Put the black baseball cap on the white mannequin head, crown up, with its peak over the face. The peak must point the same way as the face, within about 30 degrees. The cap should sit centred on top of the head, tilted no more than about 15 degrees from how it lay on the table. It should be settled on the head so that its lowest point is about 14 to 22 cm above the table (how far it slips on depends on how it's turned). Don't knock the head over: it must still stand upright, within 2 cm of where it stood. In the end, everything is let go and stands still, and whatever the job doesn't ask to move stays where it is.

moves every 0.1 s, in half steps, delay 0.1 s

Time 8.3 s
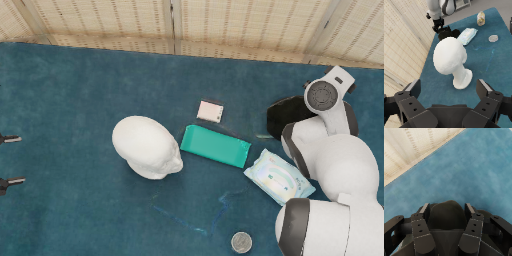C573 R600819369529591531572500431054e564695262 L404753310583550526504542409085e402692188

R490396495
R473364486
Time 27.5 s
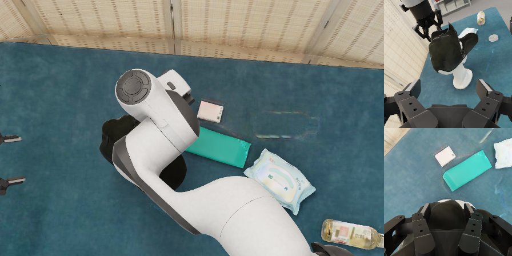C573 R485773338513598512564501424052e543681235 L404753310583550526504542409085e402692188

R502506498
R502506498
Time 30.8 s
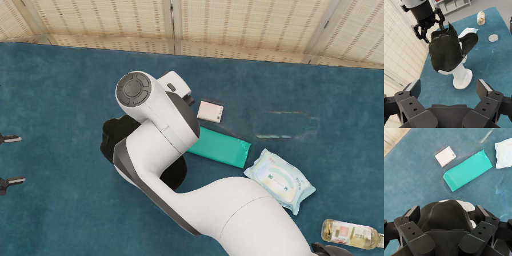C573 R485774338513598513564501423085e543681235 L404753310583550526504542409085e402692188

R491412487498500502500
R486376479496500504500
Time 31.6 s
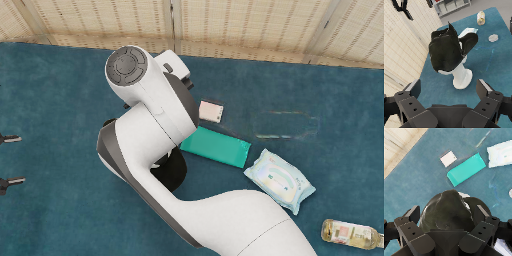C573 R483744337509599513563505422085e545679230 L404753310583550526504542409085e402692188

R493510485492496503500
R493508485492496503500
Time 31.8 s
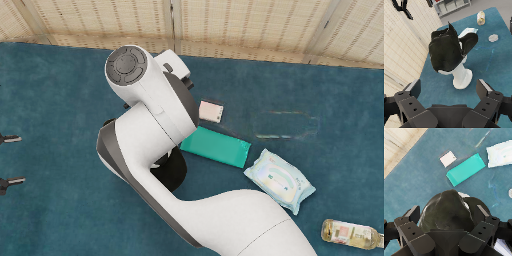C573 R483745337509599513563504422085e545679230 L404753310583550526504542409085e402692188

R495506488494498502500
R497502492
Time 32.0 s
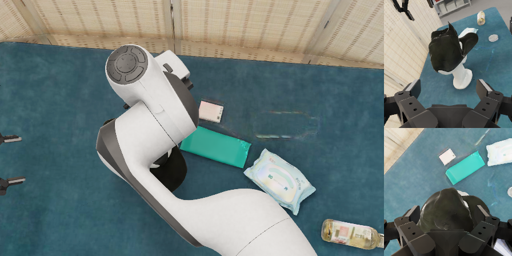C573 R482746336508599510564503423085e545679230 L404753310583550526504542409085e402692188

R498500496
hold
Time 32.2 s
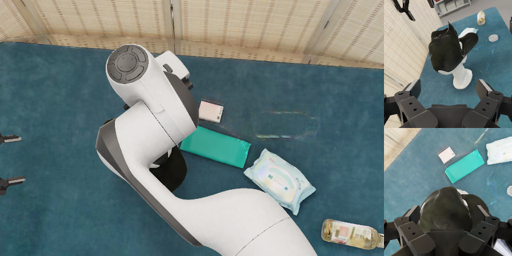C573 R482746335508599510564503423085e545679230 L404753310583550526504542409085e402692188

hold
hold
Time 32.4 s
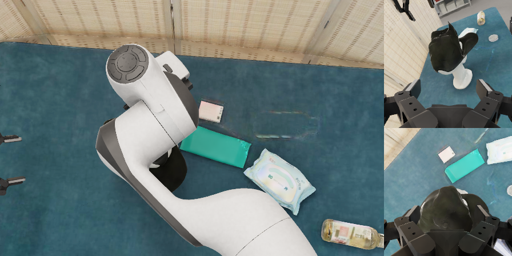C573 R482746335508599510564503423085e545679230 L404753310583550526504542409085e402692188

hold
hold
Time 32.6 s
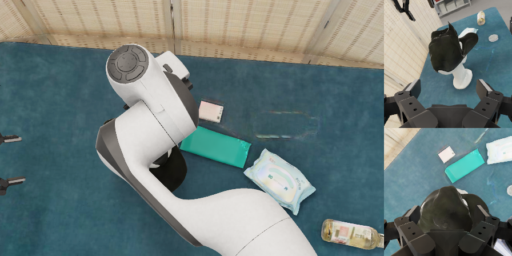C573 R482746335508599510564503423085e545679230 L404753310583550526504542409085e402692188

hold
hold
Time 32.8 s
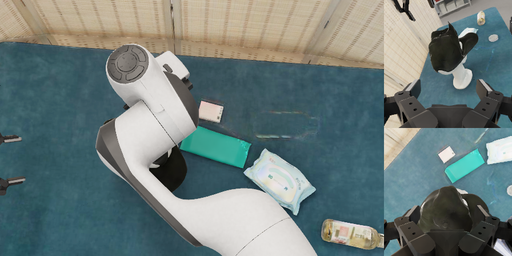C573 R482746335508599510564503423085e545679230 L404753310583550526504542409085e402692188

hold
hold
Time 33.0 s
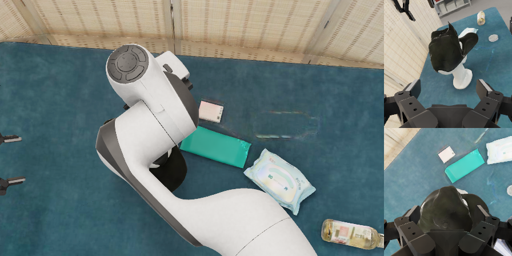C573 R482746335508599510564503423085e545679230 L404753310583550526504542409085e402692188

hold
hold
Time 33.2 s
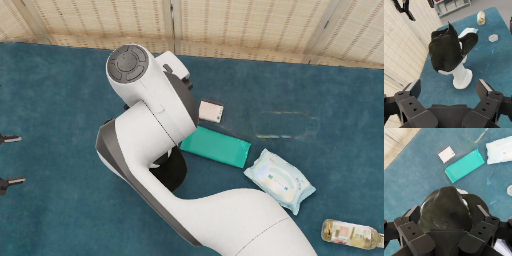C573 R482746335508599510564503423085e545679230 L404753310583550526504542409085e402692188

hold
hold
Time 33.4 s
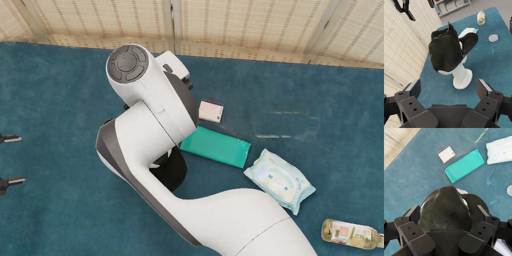C573 R482746335508599510564503423085e545679230 L404753310583550526504542409085e402692188

done
